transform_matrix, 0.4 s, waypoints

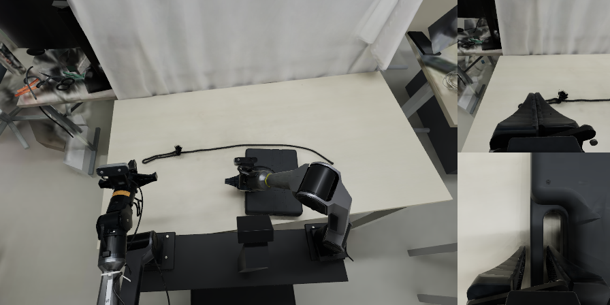R 234 -51 29, 32 -5 -95, -9 -100 2, 25. L 227 322 260, 90 8 -42, 9 -100 1, 0. Camera -102 25 956, 45 -1 -89, -5 -100 -1
right matrix: 0.944 -0.092 0.316 0.234 -0.080 -0.995 -0.052 -0.051 0.319 0.024 -0.947 0.029; gripper: 0.025
left matrix: 0.418 0.091 0.904 0.227 0.048 -0.996 0.078 0.322 0.907 0.011 -0.421 0.260; gripper: 0.000

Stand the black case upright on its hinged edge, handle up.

right matrix: 0.943 -0.067 0.325 0.236 -0.057 -0.998 -0.041 -0.050 0.327 0.021 -0.945 0.032; gripper: 0.026
left matrix: 0.424 0.096 0.901 0.227 0.051 -0.995 0.082 0.322 0.904 0.011 -0.427 0.261
